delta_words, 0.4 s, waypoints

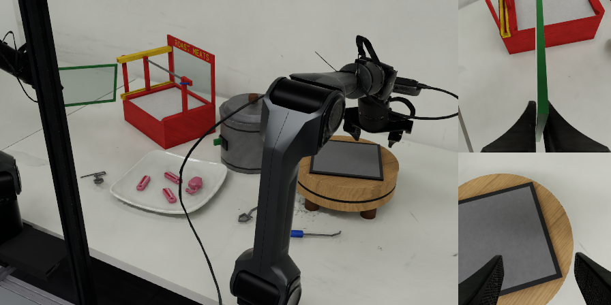R 303 521 974, 24 82 52, 90 0 -43, 62. L -438 528 1259, 59 68 43, 49 12 -86, 5. Camera 711, 0 50 87, 100 0 0

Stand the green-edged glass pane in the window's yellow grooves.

R right 0 tipaway 0 close 1 L left 22 down 31 away 31 tipnear 1 ccw 5 tipright 8 close 5
